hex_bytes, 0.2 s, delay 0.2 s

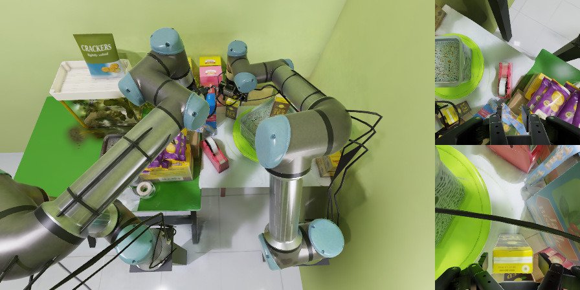R 71 892 728, 0 100 1, -92 -1 40, 80. L -87 670 494, 12 99 4, -81 12 -57, 34. Camera 1013, 0 88 48, 100 1 0

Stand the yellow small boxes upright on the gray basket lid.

7FF7FB8028008008001E38008008008008008009A2
